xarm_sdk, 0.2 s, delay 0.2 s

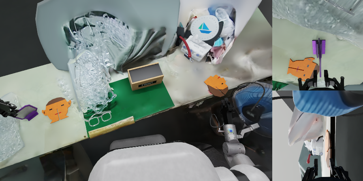R 300 -522 24, 98 -20 0, -1 -4 -100, 27. L 390 584 128, 12 -18 -98, 82 57 0, 16. Camera 119 20 844, 37 -5 -93, -15 -99 0
right.set_servo_cartesian([299.9, -521.7, 24.2, -90.2, -2.1, -101.8])
right.set_gripper_position(330)
left.set_servo_cartesian([390.2, 584.1, 128.1, -180.0, 12.2, 124.5])
left.set_gripper_position(197)

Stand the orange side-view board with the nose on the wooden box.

right.set_servo_cartesian([338.2, -528.9, 0.1, -90.1, -0.5, -102.8])
right.set_gripper_position(318)
left.set_servo_cartesian([390.1, 584.1, 128.1, -180.0, 12.2, 124.5])
left.set_gripper_position(199)
